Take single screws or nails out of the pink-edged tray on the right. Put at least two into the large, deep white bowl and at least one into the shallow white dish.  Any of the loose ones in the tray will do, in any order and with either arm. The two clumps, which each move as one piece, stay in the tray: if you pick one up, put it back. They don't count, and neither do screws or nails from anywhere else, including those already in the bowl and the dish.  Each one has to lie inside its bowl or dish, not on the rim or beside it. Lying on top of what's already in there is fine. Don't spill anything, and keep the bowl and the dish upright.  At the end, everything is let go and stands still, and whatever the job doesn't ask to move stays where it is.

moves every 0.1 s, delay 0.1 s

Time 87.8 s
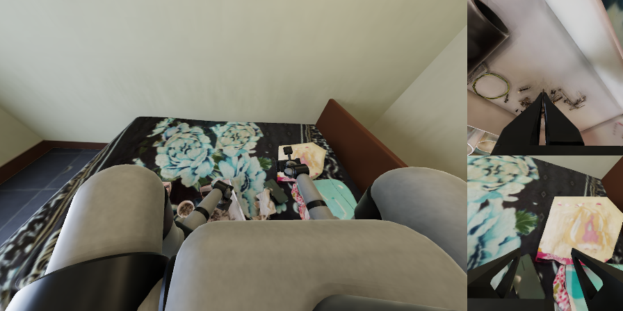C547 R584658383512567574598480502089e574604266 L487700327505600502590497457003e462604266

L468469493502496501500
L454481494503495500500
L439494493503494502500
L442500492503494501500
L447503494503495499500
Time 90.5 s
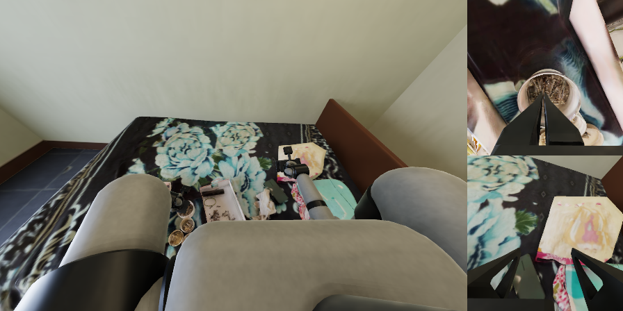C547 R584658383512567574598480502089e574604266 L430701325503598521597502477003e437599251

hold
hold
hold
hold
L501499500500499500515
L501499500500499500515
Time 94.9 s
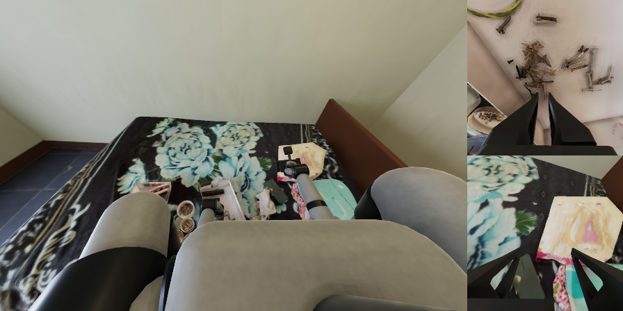C547 R584658383512567574598480502089e574604266 L479705305503600500600497499017e474613241

L501506496
L500504497
L501501499
hold
hold
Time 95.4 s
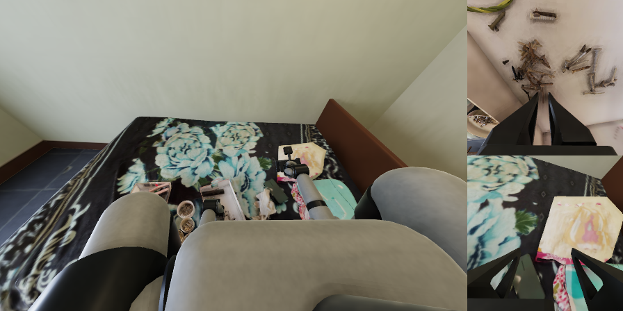C547 R584658383512567574598480502089e574604266 L479707305503600499600497499017e475613242

hold
L500500499500499499495
L500500499500499499495
L499499499500500500495
L500499499500500500495
L500500499500500500495
L500500498500500500495
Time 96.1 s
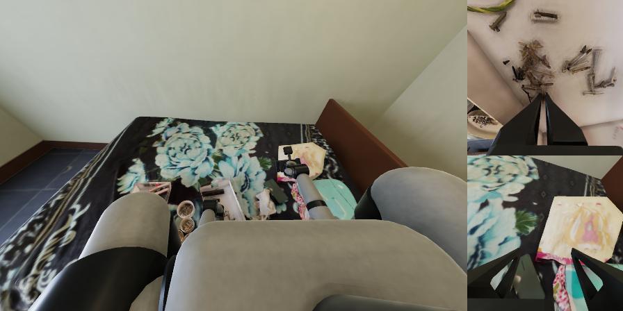C547 R584658383512567574598480502089e574604266 L479707305504600500600496500006e475613242

hold
hold
hold
hold
L500499499500500500509
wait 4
L500490499
L500480499
L494465495
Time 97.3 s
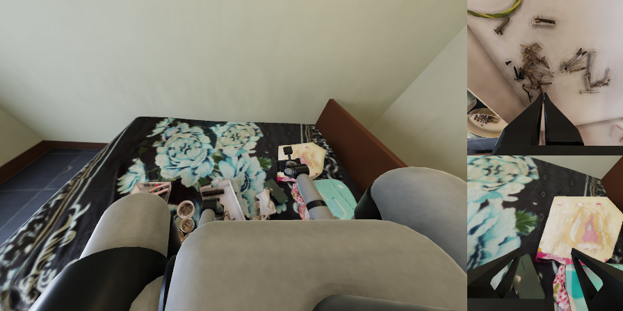C547 R584658383512567574598480502089e574604266 L479704306504600501600496501003e474613240

L489456489499501501500
L474466478499502502500
L462480468498502502500
L454495458497502502500
L453500459498502502500
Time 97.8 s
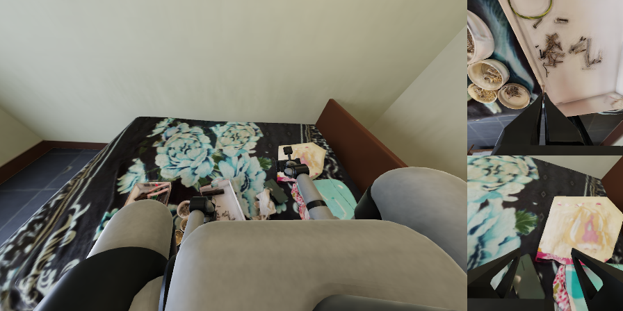C547 R584658383512567574598480502089e574604266 L468688298502600502600498500003e467611229

L458507464
L460511468499502502500
L472521476
L483530483
L493529490
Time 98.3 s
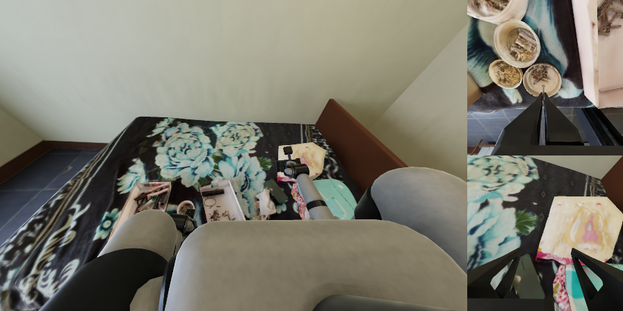C547 R584658383512567574598480502089e574604266 L448694283498600501600502498003e456606217

L496524497500501501500
L499516503
L499511504
L499505504
L500501503e496499504
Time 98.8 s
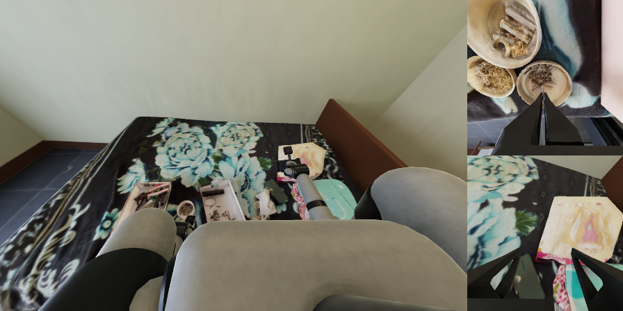C547 R584658383512567574598480502089e574604266 L447705281498600500600502497003e455607219

L500499503
L499499502
L498499501
L498499501
L498499501
L498499501
L498499501
hold
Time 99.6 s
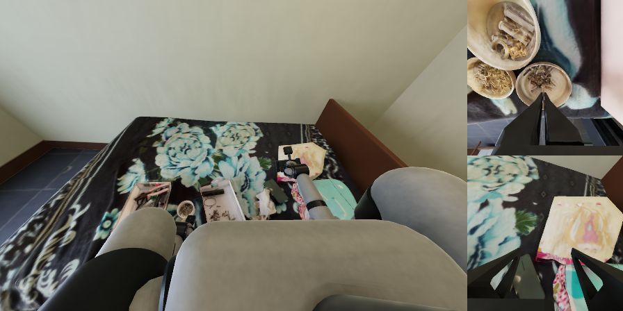C547 R584658383512567574598480502089e574604266 L447705281498600500600502497003e455607219

L499499502
hold
hold
hold
hold
L501500500500500500520
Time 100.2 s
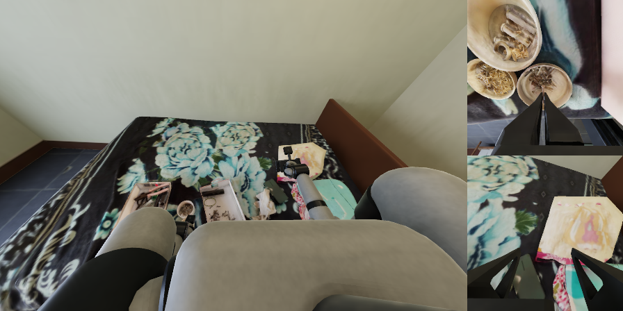C547 R584658383512567574598480502089e574604266 L447705281498600500600502497003e455607219

L500500500500500500520
L500499500500500500512
hold
hold
hold
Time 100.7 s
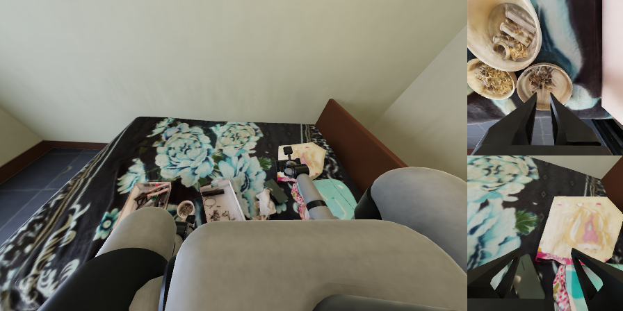C547 R584658383512567574598480502089e574604266 L447705281498600500600502497022e455607219

hold
L500495499
L500490499
L500482499
L500478494
L499476495
L499475495
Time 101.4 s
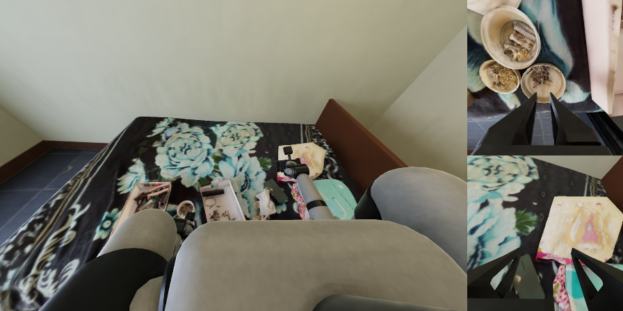C547 R584658383512567574598480502089e574604266 L448697283498600502600502497022e454606217

L500480495
L499486495
L500494495
L499498495
L499499495e496497499
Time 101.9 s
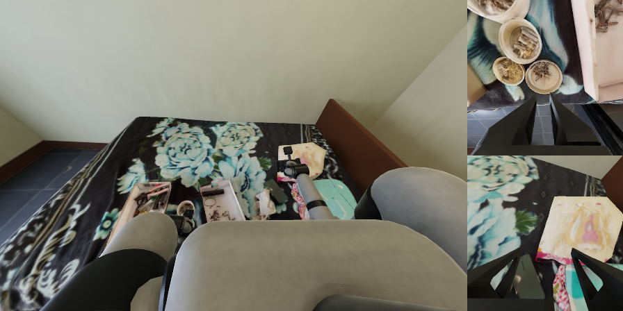C547 R584658383512567574598480502089e574604266 L448690283498600502600502496022e453605215

L499499496
L498499497
L498500498
L498500498
L498500497
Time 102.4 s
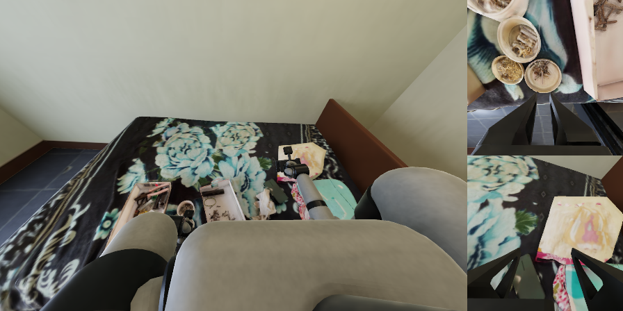C547 R584658383512567574598480502089e574604266 L448690282499600501600501497022e452604215

L498500497
L498499497
L498499498
L499500498
L498500498
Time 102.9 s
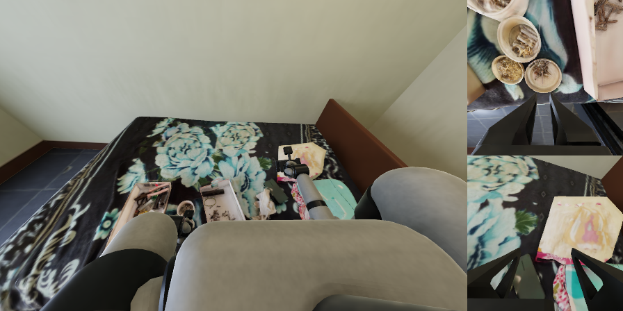C547 R584658383512567574598480502089e574604266 L448690282499600501600501497022e452604215

L499500497
L499500497
L499499497
L499499497
L499500497
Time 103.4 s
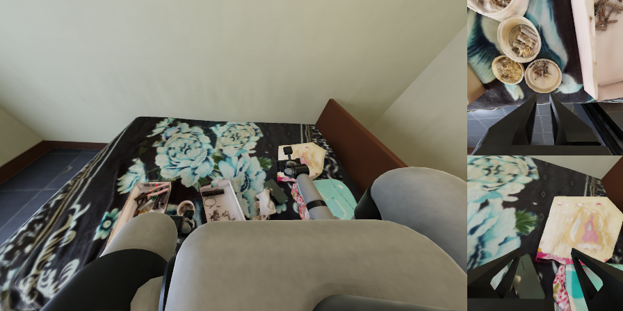C547 R584658383512567574598480502089e574604266 L448690282499600501600501497022e452604215

L499500497
L499500497
L498500497
L499499498
L499499498
L499499498
done
